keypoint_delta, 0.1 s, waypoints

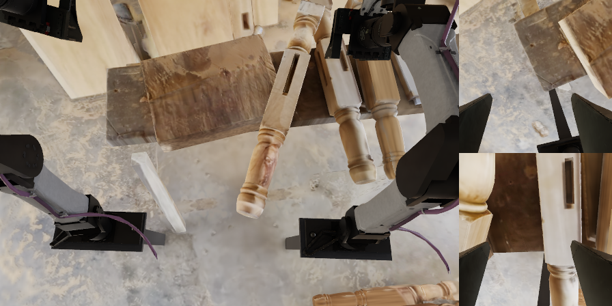R 285 628 455, -13 83 54, 99 13 4, 87. L -339 503 421, 17 85 50, 95 -1 -31, 87. Camera 815, 1 95 30, 100 -1 0

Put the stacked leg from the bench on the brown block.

R514531513507512491508500496 L500501500501499500501499501
